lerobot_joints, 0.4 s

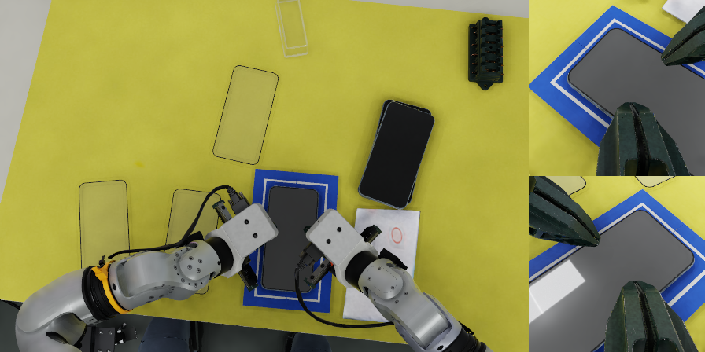R joints -20 -62 25 -33 55 43 5, 257 -83 36, 48 60 -64, 78 -63 0, 0. L joints -44 39 -46 -27 -65 55 22, 258 -25 34, 45 -61 -65, -81 -59 0, 0. Camera 144 -25 976, 20 1 -98, 7 -100 0
{"right_j1.pos": -20.2, "right_j2.pos": -62.1, "right_j3.pos": 25.3, "right_j4.pos": -32.9, "right_j5.pos": 54.6, "right_j6.pos": 42.9, "right_j7.pos": 4.6, "right_grip.pos": 0, "left_j1.pos": -43.9, "left_j2.pos": 38.9, "left_j3.pos": -45.8, "left_j4.pos": -27.3, "left_j5.pos": -65.3, "left_j6.pos": 54.5, "left_j7.pos": 21.8, "left_grip.pos": 0}

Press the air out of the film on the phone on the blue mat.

{"right_j1.pos": -31.8, "right_j2.pos": -57.2, "right_j3.pos": 29.2, "right_j4.pos": -18.7, "right_j5.pos": 51.4, "right_j6.pos": 43.6, "right_j7.pos": 11.9, "right_grip.pos": 0, "left_j1.pos": -51.3, "left_j2.pos": 37.3, "left_j3.pos": -46.7, "left_j4.pos": -13.5, "left_j5.pos": -60.5, "left_j6.pos": 51.1, "left_j7.pos": 10.1, "left_grip.pos": 1}
